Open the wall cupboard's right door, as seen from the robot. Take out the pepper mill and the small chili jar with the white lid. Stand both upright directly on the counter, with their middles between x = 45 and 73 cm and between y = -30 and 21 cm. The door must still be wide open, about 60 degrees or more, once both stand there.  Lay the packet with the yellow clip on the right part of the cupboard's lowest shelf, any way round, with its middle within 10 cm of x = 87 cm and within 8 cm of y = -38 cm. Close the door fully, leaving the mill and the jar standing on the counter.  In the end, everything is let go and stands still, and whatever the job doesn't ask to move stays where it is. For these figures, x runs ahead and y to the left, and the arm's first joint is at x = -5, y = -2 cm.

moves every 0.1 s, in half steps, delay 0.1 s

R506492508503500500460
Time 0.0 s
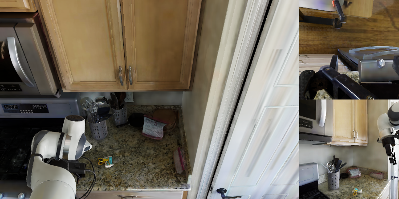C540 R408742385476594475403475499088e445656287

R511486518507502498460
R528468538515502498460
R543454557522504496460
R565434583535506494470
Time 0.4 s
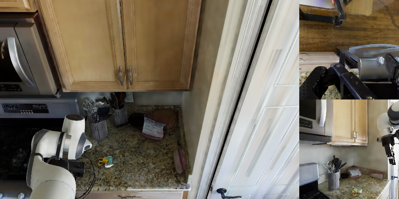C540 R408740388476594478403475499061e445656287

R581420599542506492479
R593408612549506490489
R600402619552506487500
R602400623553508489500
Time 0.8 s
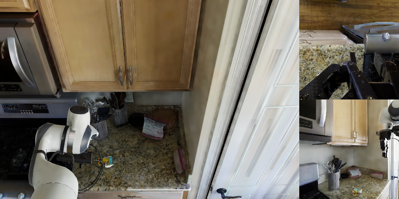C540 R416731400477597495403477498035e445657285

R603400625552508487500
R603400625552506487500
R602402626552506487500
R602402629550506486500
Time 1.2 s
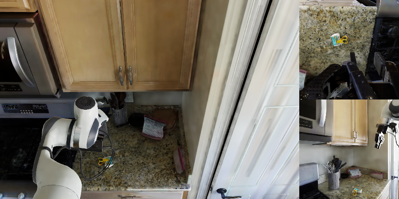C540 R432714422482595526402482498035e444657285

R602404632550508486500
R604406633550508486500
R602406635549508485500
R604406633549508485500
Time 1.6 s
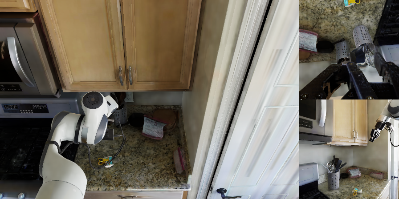C540 R444700438487586549401486499035e444656287

R602404635549508485500
R601404633549508485500
R598406633549506485500
R586412626545506486500
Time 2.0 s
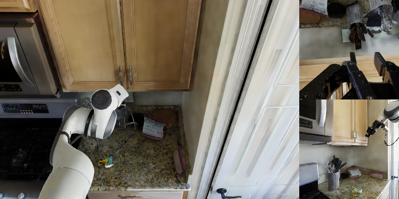C540 R459686457496570571400492502035e445654295

R576420619541504491500
R561430606535504491500
R551438594531502493500
R540450576525502493500
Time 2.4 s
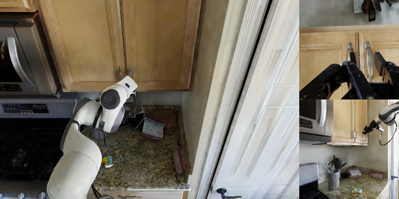C540 R472673475503552586400497505035e447652307

R532460561519500493500
R522470544512500495500
R516478533510500495500
R510482522508498497500
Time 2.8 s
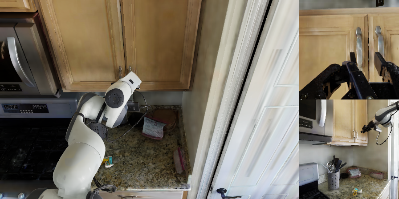C540 R476669482505544589400498506035e447652314

R507488517505498497500
R503490511
R503492508
R503492508
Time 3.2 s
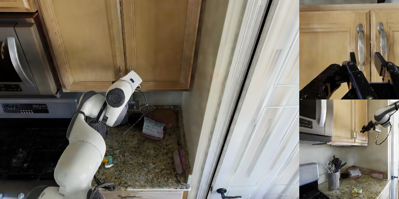C540 R477667484505543590400498506035e448652315

R503494508
R502494507
R503496505
R502498504
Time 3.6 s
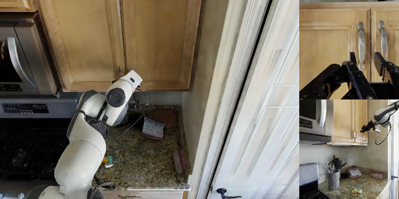C540 R477667485505542591400499506035e448652316

hold
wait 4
R499504510
R500506521
R498516541
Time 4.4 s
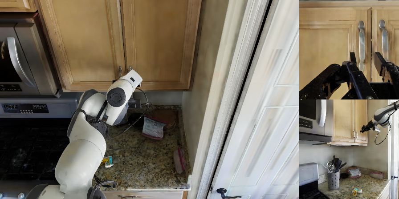C540 R478667485505542591400499505035e448652317

R499522558
R500528569
R501530576
R502526569
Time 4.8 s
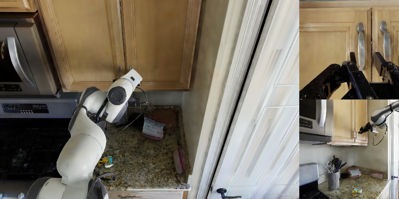C540 R477670492504542591400499505035e447653324

R503520559
R505512542
R506508529
R505502515
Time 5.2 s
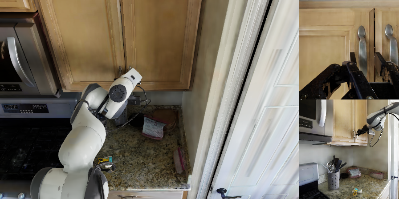C540 R477674500505542591400499505035e445654332

R505498507
R503498503
hold
hold
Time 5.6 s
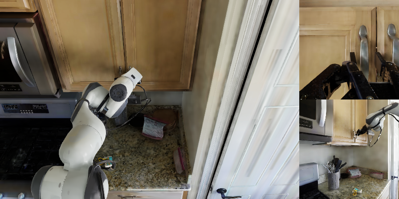C540 R477674502505542591400500505035e445655334

hold
hold
R500500500500500500464
R500500500500500500464
R500500500500500500467
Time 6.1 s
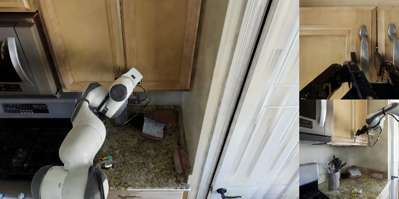C540 R477674502505542591400500505033e445655334

R500500500500500500477
R500500500500500500486
R500500500500500500486
R500500500500500500486
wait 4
R502506486
R501512472
R507514439
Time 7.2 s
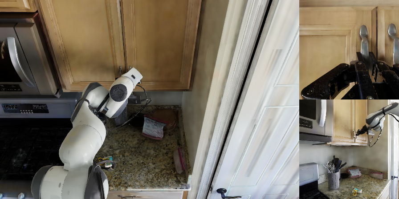C540 R477674502505541591400500505014e445655333

R512516403
R523516370499498501490
R533516347
R545514336
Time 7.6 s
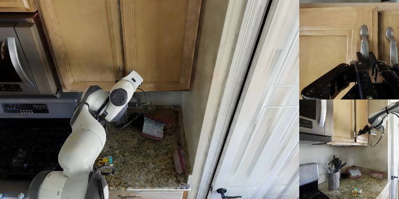C540 R478674496505541591400500505014e446654329

R556512333497498503490
R566510336
R575508341497496500490
R585506348
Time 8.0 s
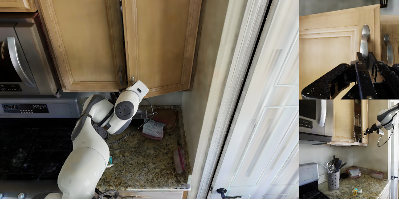C540 R483674478503540591400498504014e450652311

R591504356
R602504365
R606502375497500497490
R613500386
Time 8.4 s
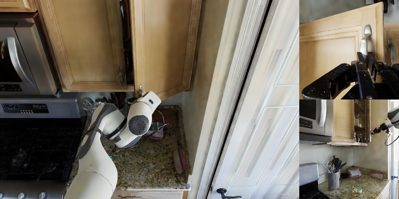C540 R496674457500541591400498501012e454656292

R616498394
R621498404499502499490
R623496414
R626496425497500497490
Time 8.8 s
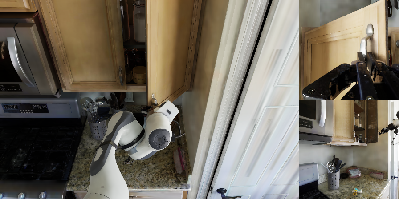C540 R510674444499541591400498500011e457659283

R624494434
R622494448
R617492457496496499490
R606494469496494499490
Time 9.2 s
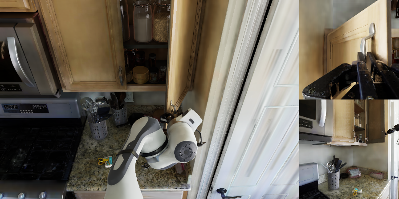C540 R532674433500540592400498501010e461661281

R599494476496494499490
R580496486496494499491
R563498492496496499491
R541500496496496499491
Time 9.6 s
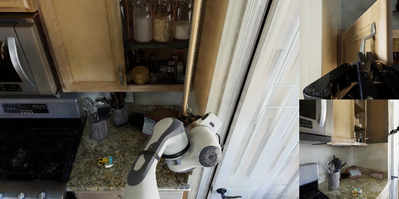C540 R547674429499540592400498500009e467661283

R524502500496496499491
R510502501496496499492
R499502501496496502492
R493502502496496502492
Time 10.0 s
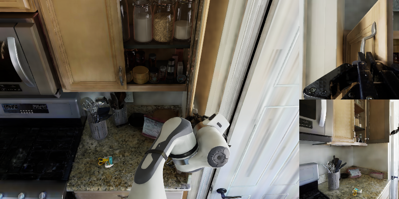C540 R553674428500540592400499500008e469661286

R492502503496496502492
R490502502496496502492
R490502502496496502492
R490502502
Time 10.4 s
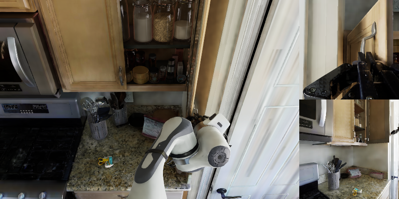C540 R553674428500540592400500500008e469661286

R490502502
R490502502
R490502502
R492502503
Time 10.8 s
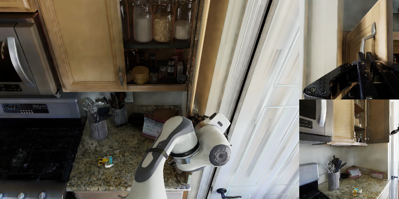C540 R553674428499541591400499499008e469661287

R493502502
R495502503
R496502502
R496502502
R496502502500500500514
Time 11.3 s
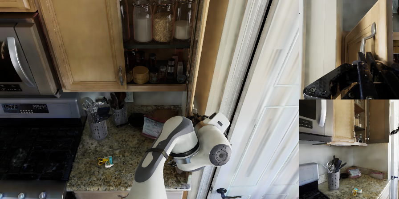C540 R553674428498542591400499499008e469661287

R496502502500500500510
R496502502500500500510
hold
R512500489
